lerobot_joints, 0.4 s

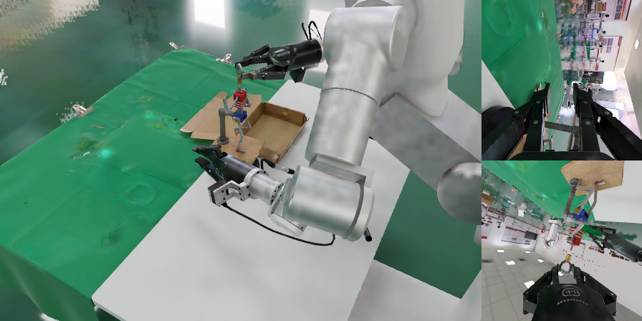R joints -4 28 -91 107 122 -47 153, 359 -3 400, 58 82 -1, -78 55 -29, 36. L joints -3 -55 148 -94 104 47 35, 385 190 227, 91 -31 -27, 25 -11 96, 30. Camera -159 901 1033, 37 -63 -68, -86 -50 0
{"right_j1.pos": -4.4, "right_j2.pos": 27.8, "right_j3.pos": -91.2, "right_j4.pos": 106.9, "right_j5.pos": 121.5, "right_j6.pos": -47.3, "right_j7.pos": 153.4, "right_grip.pos": 30, "left_j1.pos": -2.8, "left_j2.pos": -55.5, "left_j3.pos": 148.3, "left_j4.pos": -94.0, "left_j5.pos": 104.3, "left_j6.pos": 47.2, "left_j7.pos": 35.4, "left_grip.pos": 25}

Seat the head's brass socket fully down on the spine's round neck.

{"right_j1.pos": -4.4, "right_j2.pos": 27.4, "right_j3.pos": -91.3, "right_j4.pos": 106.1, "right_j5.pos": 121.7, "right_j6.pos": -47.6, "right_j7.pos": 152.9, "right_grip.pos": 19, "left_j1.pos": -2.8, "left_j2.pos": -55.5, "left_j3.pos": 148.3, "left_j4.pos": -94.0, "left_j5.pos": 104.3, "left_j6.pos": 47.2, "left_j7.pos": 35.4, "left_grip.pos": 25}
